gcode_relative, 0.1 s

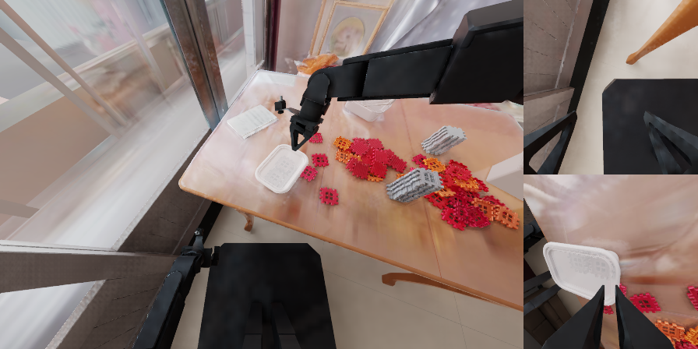R 523 -82 74, -32 22 -92, 75 -54 -39, 15. L 251 265 -295, 30 0 -95, -1 -100 0, 99. Base. Camera 219 24 422, 50 0 -86, 0 -100 0

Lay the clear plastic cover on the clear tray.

T1 G91 G1 X0.8 Y-1.1 Z5.3 A-0.5 B0.1 C-0.1 S17.6
